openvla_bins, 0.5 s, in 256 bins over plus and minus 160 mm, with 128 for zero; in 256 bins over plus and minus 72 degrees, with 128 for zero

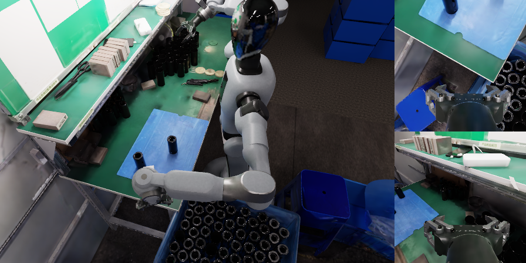R -113 -551 1457, -74 64 21, -43 -69 59, 102. L -177 324 1047, -8 53 84, 97 -14 18, 102. Camera 1093, 0 -64 -77

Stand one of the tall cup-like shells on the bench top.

128 128 128 128 128 128 255 123 134 121 118 136 128 255
